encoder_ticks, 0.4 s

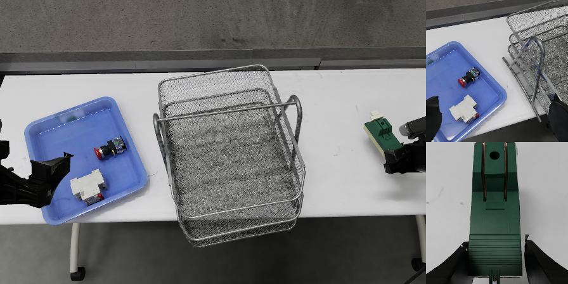R joints -41 110 -69 49 41 -93, 389 -495 82, 59 13 -80, 30 -95 7, 41. L joints -28 53 -71 7 64 -12, 226 190 368, 72 -24 -65, -30 -95 2, 87. Camera 10 -53 751, 53 0 -85, -1 -100 0
1586,3297,1262,2603,2511,988,41,1734,2655,1242,2126,2776,1912,87

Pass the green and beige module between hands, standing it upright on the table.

1578,3360,1295,2707,2509,886,0,1734,2655,1242,2126,2776,1912,88
